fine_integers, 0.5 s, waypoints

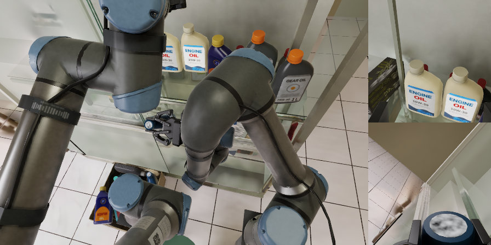R 266 253 408, 3 100 -7, 75 3 66, 42. L 356 163 822, 82 29 -50, 34 -94 0, 77. Camera -131 -64 1102, 51 22 -83, 25 -96 -10
26561,25265,40809,-8320,-17922,-16833,4165,35593,16322,82159,-25450,-4423,-14725,7654

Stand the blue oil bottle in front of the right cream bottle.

30905,22973,52306,-13861,-13425,-14127,168,35597,16323,82141,-25450,-4430,-14708,7638
